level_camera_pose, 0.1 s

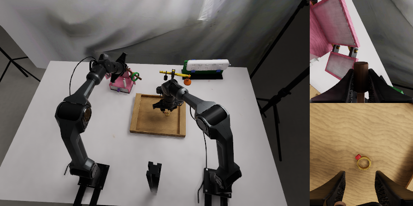R 69 863 464, -2 100 2, 98 2 22, 37. L -162 721 646, 29 71 64, 47 -69 56, 17. Camera 930, 0 86 51, 100 0 0
R517716366498600502598502522037 L460680412529571564547431556017

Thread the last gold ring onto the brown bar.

R518720366499600500595501533037 L459680412529571564547431556000
